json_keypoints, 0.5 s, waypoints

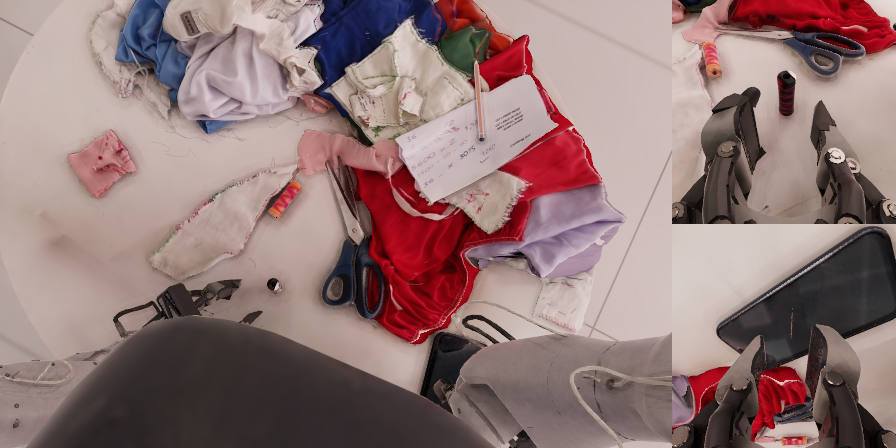R 237 -175 43, 0 0 -100, -91 42 0, 33. L 216 149 54, 83 -52 -22, -53 -85 1, 37. Camera 192 -1 1118, 16 8 -98, 42 -91 0
{"right": {"points": [236.9, -175.6, 163.4, 261.1, -186.3, 43.4, 213.2, -164.1, 43.4]}, "left": {"points": [116.6, 211.8, 80.4, 200.4, 125.1, 54.1, 230.9, 173.7, 53.8]}}

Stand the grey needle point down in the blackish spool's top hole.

{"right": {"points": [236.8, -175.7, 163.4, 260.9, -186.2, 43.4, 213.3, -164.2, 43.4]}, "left": {"points": [105.8, 219.4, 88.5, 189.5, 132.7, 62.2, 220.1, 181.4, 61.9]}}
